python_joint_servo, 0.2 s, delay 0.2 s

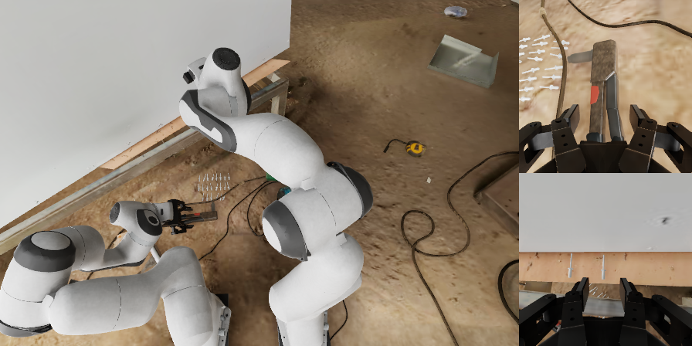R joints 21 0 5 -112 11 139 -65, 590 138 420, 36 32 -88, 64 -77 -1, 36. L joints -74 -45 120 -158 12 166 82, 363 242 27, 26 -57 -78, -96 -8 -26, 58. Camera -176 -9 1205, 53 -3 -85, -6 -100 0
right.servo_j([0.365, -0.007, 0.096, -1.950, 0.193, 2.426, -1.141])
right.gripper.move(0.036)
left.servo_j([-1.286, -0.789, 2.099, -2.758, 0.214, 2.889, 1.431])
left.gripper.move(0.058)

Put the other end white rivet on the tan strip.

right.servo_j([0.358, -0.214, 0.072, -2.080, 0.223, 2.369, -1.182])
right.gripper.move(0.085)
left.servo_j([-1.190, -0.757, 2.017, -2.796, 0.209, 2.851, 1.423])
